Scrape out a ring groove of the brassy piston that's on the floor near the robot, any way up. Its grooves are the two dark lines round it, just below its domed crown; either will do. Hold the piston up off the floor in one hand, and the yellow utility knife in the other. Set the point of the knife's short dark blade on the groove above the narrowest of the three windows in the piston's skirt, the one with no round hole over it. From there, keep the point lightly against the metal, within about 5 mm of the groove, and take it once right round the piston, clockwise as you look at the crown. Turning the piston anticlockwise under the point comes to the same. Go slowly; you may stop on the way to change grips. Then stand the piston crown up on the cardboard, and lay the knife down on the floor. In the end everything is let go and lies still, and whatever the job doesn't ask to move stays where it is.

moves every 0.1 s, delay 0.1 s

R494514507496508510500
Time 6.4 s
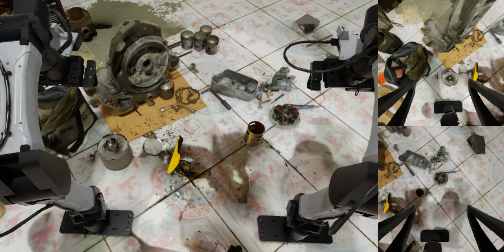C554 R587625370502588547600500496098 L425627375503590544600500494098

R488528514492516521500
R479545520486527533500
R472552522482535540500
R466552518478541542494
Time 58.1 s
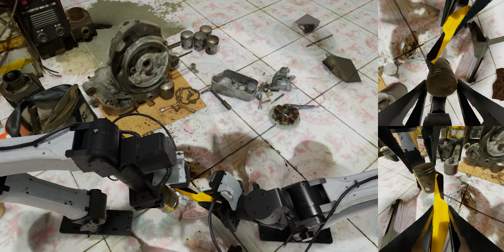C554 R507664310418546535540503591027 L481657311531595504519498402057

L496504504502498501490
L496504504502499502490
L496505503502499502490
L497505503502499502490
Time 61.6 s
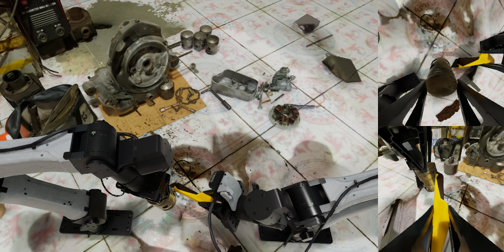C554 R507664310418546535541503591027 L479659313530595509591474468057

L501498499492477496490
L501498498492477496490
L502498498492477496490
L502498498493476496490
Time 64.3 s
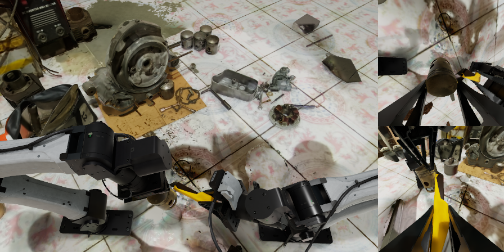C554 R509664310418546533539504592027 L480659313533594510593466514057

R525510535500520497490 L496503511499512504490
R531520554500534494490 L495504519498523506490
R538526567499544494490 L496505521497533507490
R543530575498551494490 L498504523497544507490
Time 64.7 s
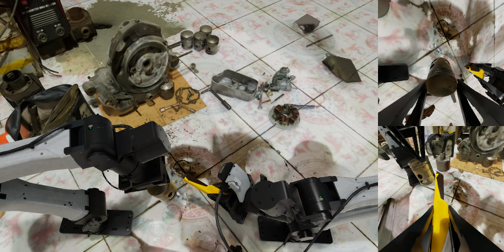C554 R515667321428551547556503583027 L478660321529595509595470504057

R547532575498553493490 L499501523496551506490
R548531573497553494490 L500499527497557504490
R549529571498553495490 L501499530498560503490
R549528566498550496490 L501499536499564502490
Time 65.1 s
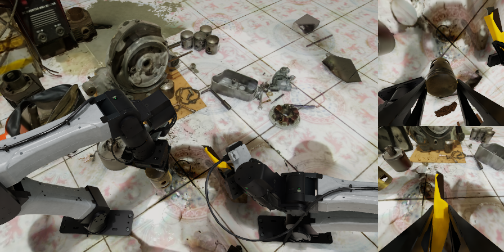C554 R528680346468561572592501540027 L477663336516599495588483456057

R549527560498547495490 L500500541500567503490
R541525547499538497490 L499501546502570503490
R531521537502531499490 L497502549504571502490
R520515525505522500490 L493503552506572502490
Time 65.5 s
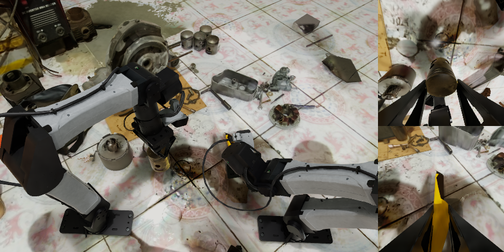C554 R537691358493567574599498511027 L477665350507599491552488415057

R517515516505516499490 L491504554507572503490
R516506510506513499490 L491505555508571502490
R519503506505511497490 L490505556508570501490
R521501504504511496490 L489507556507561500490
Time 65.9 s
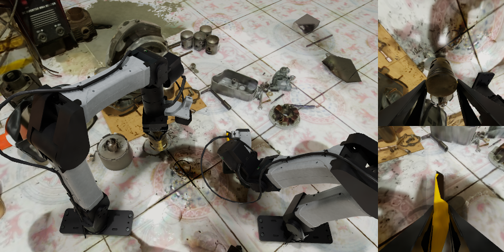C554 R536695361495567574600501506027 L475667368500600499488499401057

R520500504504511496490 L487510553505553500490
R520500504504510496490 L484514548502537500490
R520499504505510496490 L482516543501525499490
R518498503504509496490 L483516536499512499490
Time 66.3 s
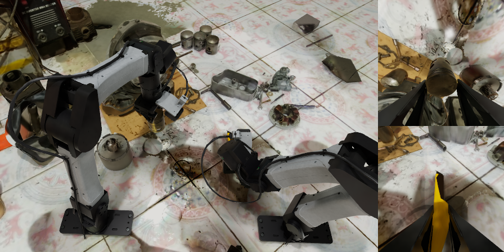C554 R538696362498566575600500502027 L470673387500600505448505414057

R514497503504507496490 L484514530498504498490
R509497503503505497490 L491509518498501498490
R506498502502503498490 L496503509498501498490
R503499501 L500499503498501498490
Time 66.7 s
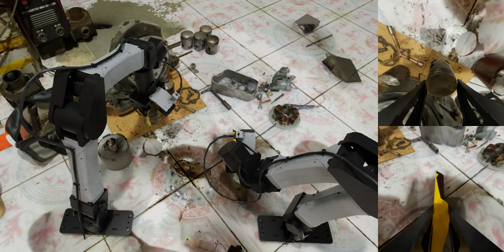C554 R540695362503564577600498497027 L467676393499600506447504416057

L501498502498500497490
L500500501498500498490
L500500500498500498490
L500500500497500498490
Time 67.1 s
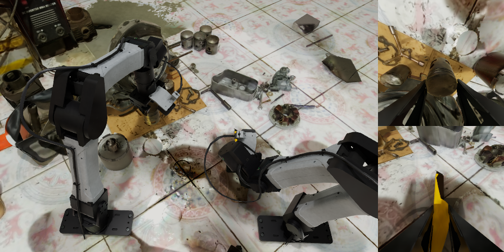C554 R541695362504564577600497496027 L467676394500600506446505416057

L500500500498500498490
hold
L501500497
L501500497
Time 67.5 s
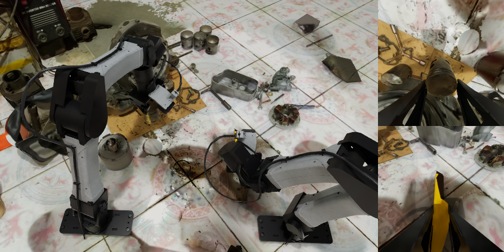C554 R541695362504564577600497496027 L467676394501600505446505416057

L501500498
hold
hold
hold
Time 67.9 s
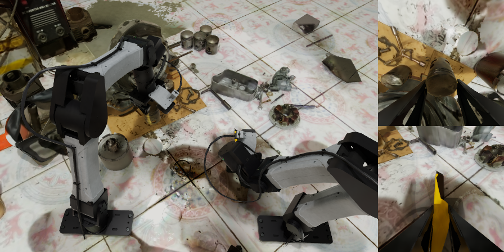C554 R541695362505564577600497496027 L467676394502600505446505416057

R499503500 L500507505500499500490
R499505500 L501515510
R499508500501499500490 L501518510
R500509499 L501517509
R502511497 L500513505
R502510498 L499513503
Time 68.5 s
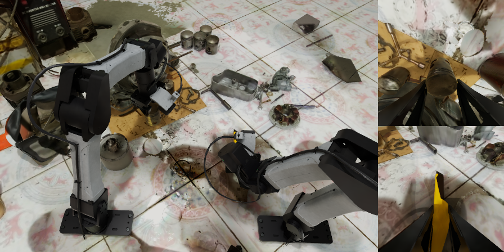C554 R541697363504563578600498496027 L468680397502600505447505416057

R501507498 L499513500
R501504498 L498513496
R501502499 L498512495
L498511495
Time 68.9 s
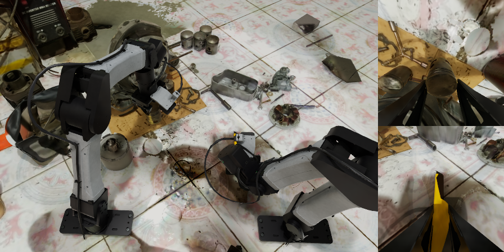C554 R541699362504563577600498496027 L468681398502600506447506416057

L498510496
L498510496
L498508496
L499505498
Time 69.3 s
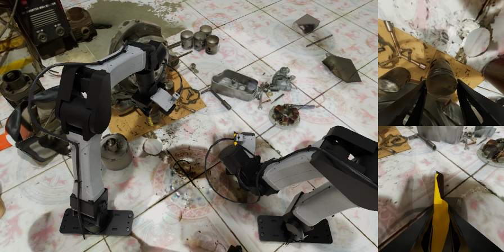C554 R541699362504563577600498496027 L467683397502600505447505416057

L499502499
L499502499
L499502499
L499502499
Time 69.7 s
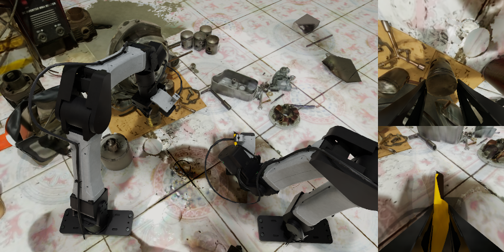C554 R541699362504563577600498497027 L467683397502600505447505416057

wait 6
R500499500500500499527 L499501499499499500522
R500499500500500499527 L499501499499499500522
R500499500501501499522 L500501499499499500519
hold
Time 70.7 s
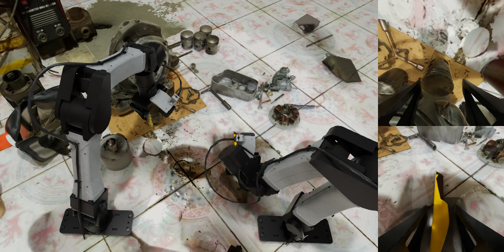C554 R541699362505563578600497496053 L467684396501600504447504415077

L501499501
L501499501
R498488499 L502487500
R498477499 L502475500
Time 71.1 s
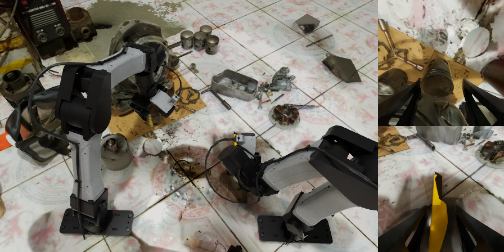C554 R543699361507564577600493496053 L467684396501600503447503415077

R500464492502500504500 L503465494
R500456487504500507500 L505461487504500499500
R503457482505501508500 L506458476505500498500
R505460480505502509500 L508454471507500498500
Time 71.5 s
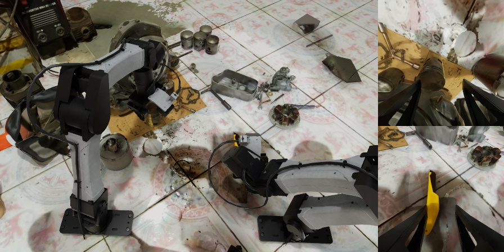C554 R547691354508566575599488499053 L466677392500600501448501415077

R503467485506503509500 L508462469505501498500
R500471490506504510500 L507472471
R497479497505504509500 L504484481
R495484501504504509500 L503490488
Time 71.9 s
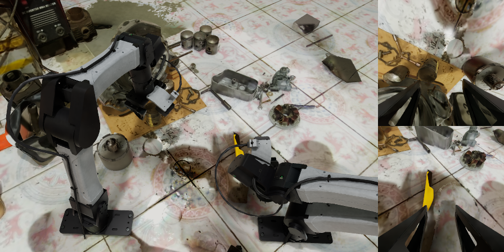C554 R550684349507565576600490499053 L467668385502600504448504415077

R494488503503503507500 L502492492
R494489503503502506500 L503492493
R494490503503501505500 L503491493
R495490503502501505500 L503491493
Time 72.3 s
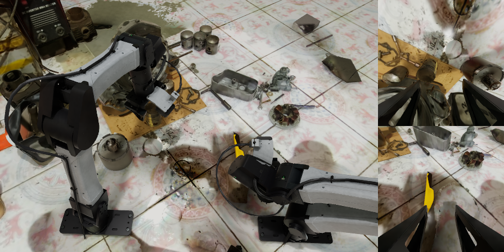C554 R549683349507564577600493497053 L468668384502600503448504415077

R496492503502501504500 L502493495
R497495502501501503500 L501496497
hold
hold
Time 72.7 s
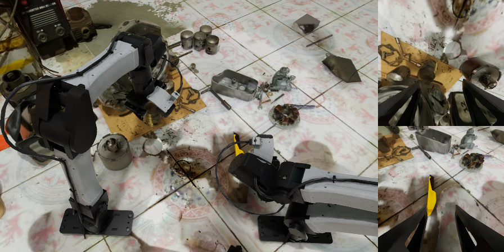C554 R548681349505563578600496496053 L468666383502600505447506415077

hold
hold
hold
hold
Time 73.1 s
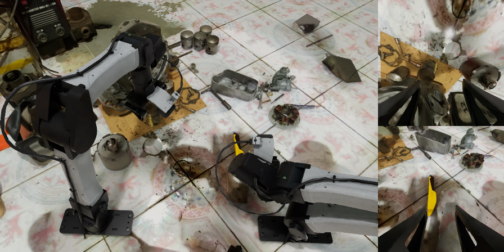C554 R548681349505563578600497496053 L468666383502600505447505415077

hold
hold
hold
hold
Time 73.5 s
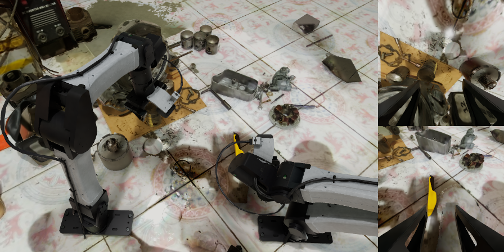C554 R548681349505563578600497496053 L468666383502600505447505415077

hold
hold
hold
hold
